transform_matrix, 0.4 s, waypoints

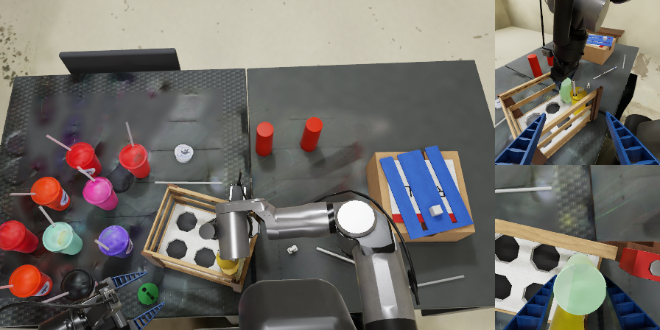R 365 55 134, 27 -1 -96, -7 -100 -1, 57. L 183 249 317, 50 -80 -34, -85 -53 0, 75. Camera 67 30 1308, 38 -1 -92, -3 -100 -1
right matrix: 0.961 -0.068 0.268 0.365 -0.068 -0.998 -0.009 0.055 0.268 -0.009 -0.963 0.134; gripper: 0.057
left matrix: 0.178 -0.849 0.497 0.183 -0.289 -0.528 -0.799 0.249 0.941 -0.001 -0.339 0.317; gripper: 0.075

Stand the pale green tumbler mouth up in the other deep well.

right matrix: 0.961 -0.069 0.268 0.365 -0.069 -0.998 -0.008 0.056 0.268 -0.011 -0.963 0.134; gripper: 0.070
left matrix: 0.179 -0.849 0.498 0.183 -0.288 -0.529 -0.798 0.249 0.941 -0.001 -0.339 0.317; gripper: 0.076
